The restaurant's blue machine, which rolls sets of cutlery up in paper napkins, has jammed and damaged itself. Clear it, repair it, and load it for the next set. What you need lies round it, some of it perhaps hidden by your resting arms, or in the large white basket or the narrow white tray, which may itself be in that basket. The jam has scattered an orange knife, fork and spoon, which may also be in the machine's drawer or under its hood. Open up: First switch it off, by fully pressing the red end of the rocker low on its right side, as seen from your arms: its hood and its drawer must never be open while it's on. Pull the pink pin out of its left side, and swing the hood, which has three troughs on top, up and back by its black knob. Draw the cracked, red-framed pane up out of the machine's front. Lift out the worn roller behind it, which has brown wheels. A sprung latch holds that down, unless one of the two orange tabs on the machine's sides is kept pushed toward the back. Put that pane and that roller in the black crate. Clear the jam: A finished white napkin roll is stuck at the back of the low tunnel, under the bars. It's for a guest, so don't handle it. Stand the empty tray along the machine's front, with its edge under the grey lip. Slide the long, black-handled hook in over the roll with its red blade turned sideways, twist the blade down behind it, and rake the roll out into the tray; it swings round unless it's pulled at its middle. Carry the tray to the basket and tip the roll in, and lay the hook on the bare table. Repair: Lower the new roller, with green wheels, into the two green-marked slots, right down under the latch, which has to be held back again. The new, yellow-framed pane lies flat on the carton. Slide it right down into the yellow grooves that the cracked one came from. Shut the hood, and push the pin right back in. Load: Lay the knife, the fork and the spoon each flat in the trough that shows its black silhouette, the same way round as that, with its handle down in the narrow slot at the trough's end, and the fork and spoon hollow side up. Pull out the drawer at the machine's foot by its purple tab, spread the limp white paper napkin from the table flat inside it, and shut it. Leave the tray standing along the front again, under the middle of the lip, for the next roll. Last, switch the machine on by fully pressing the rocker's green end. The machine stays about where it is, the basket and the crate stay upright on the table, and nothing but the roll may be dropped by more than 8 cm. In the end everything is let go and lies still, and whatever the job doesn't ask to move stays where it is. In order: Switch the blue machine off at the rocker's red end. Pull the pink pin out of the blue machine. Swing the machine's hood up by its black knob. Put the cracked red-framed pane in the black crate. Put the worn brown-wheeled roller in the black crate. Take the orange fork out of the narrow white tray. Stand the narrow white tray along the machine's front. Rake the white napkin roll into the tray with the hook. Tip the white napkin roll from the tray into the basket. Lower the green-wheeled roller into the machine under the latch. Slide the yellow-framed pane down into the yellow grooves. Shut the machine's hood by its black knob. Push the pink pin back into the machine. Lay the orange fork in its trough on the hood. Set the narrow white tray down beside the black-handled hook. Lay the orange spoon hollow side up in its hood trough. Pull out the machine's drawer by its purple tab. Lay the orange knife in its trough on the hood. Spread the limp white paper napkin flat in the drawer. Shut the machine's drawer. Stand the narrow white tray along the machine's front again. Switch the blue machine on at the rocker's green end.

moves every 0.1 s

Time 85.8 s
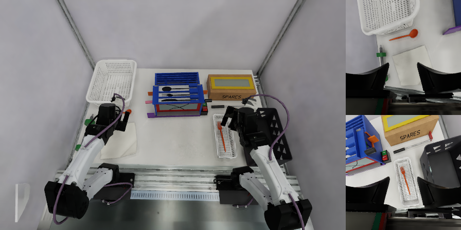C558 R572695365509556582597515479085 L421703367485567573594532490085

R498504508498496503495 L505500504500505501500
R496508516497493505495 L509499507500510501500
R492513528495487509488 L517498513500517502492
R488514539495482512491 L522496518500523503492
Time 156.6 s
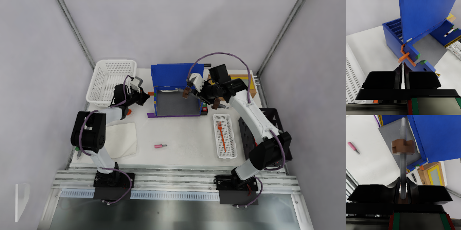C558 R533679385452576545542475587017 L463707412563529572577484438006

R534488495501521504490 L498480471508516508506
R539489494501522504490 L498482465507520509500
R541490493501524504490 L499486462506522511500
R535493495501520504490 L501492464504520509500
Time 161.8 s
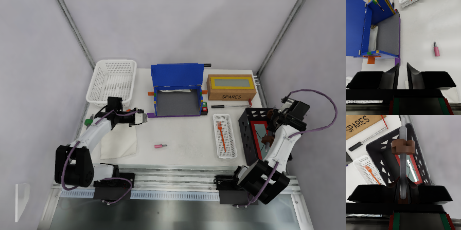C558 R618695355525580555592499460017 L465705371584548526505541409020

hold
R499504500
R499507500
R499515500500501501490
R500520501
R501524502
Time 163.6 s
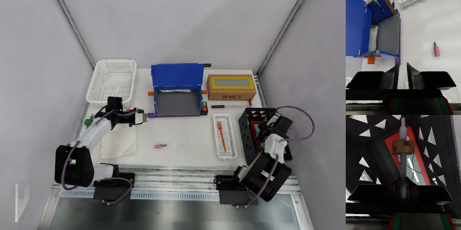C558 R617723353524581553591500459017 L465705371584548526505541409020

R502509505
R501508504
R501507503
R501506504
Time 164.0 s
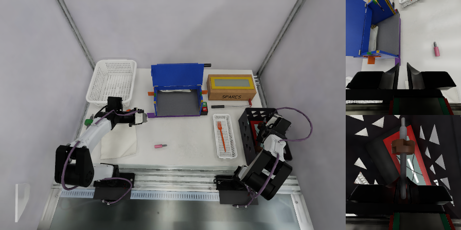C558 R617726354525581554591499459017 L465705371584548526505541409020

R501508503
R500509503
R500507503
R500504503
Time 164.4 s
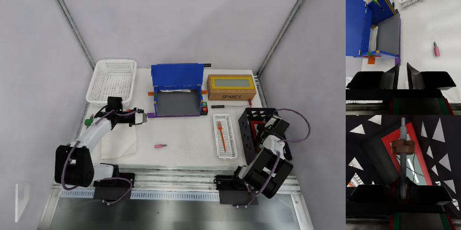C558 R617729354525581554591500459017 L465705371584548526505541409020

R500501503
R500500503
R500500502
hold
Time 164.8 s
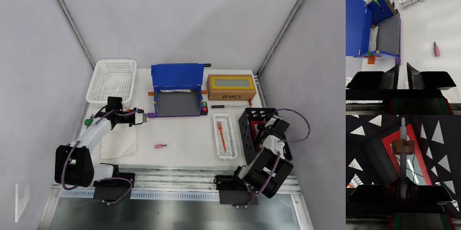C558 R618729354525580554591499459017 L465705371584548526505541409020

hold
hold
hold
hold
R499500501500499500520
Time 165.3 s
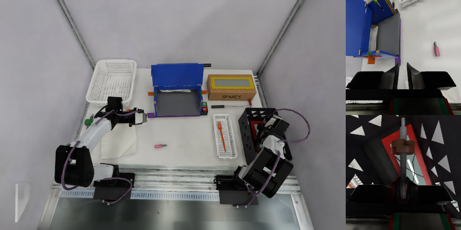C558 R618729354525580555591499459017 L465705371583548526505541409020

R499500501500499500520
R499500501500499500518
R498501499
R497502498
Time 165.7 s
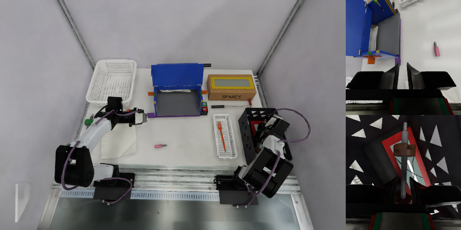C558 R618729355526579556591499459036 L465705371583548526505541409020

R497502498
R497502498
R497495498
R498489498
R498481498
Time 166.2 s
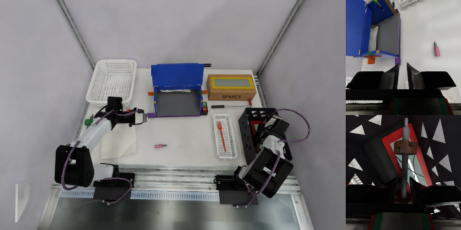C558 R617729354524581554591500459036 L465705371583548526505541409020

R501473501
R503461504
R503456503
R501444501
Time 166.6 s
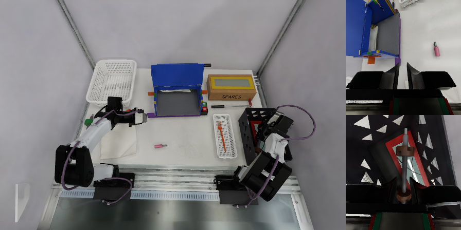C558 R618720355525580555591499459036 L465705371583548526505541409020

R499434499
R484432501499495500500
R468437501498490501500
R454456499496486502500
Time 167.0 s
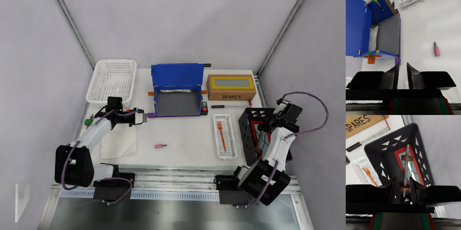C558 R615700359523578559594499465036 L465705371583549526505541409020

R450470497495485502500
R452478496495486501500
R469484495496491501500
R470488497497492500500
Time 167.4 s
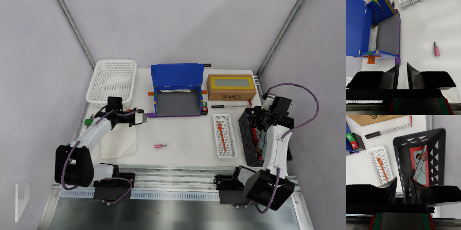C558 R600695360510581558599500483036 L465705371583549526505541409020

R469492499497492499500
R460494502497490499500
R461503503496491499494
R468512502496495498494
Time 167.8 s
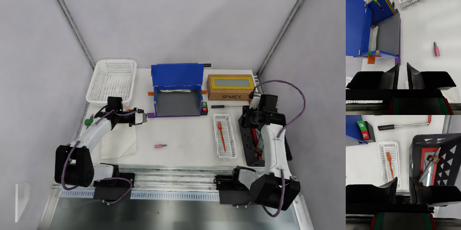C558 R587696361500583556600500499033 L465705371583549526505541409020

R473522502495497498500
R484522500495500498500
R486527501494501498500
R486527504496501498500
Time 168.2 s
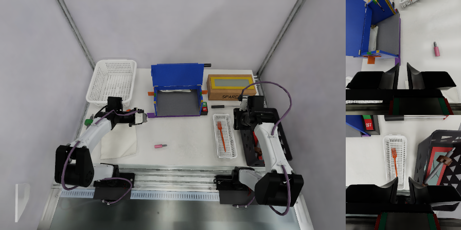C558 R579703360497586550600500505031 L465705371583549526505541409020

R481531506496500498500
R485526505497500499500
R490521506498502498500
R492516507500502498500
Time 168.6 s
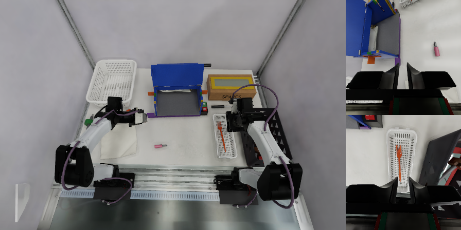C558 R573711360495589545600501509031 L465705371583549526505541409020

R491516506499501498500
R492515504
R495513504499502498500
R497510503500503498500
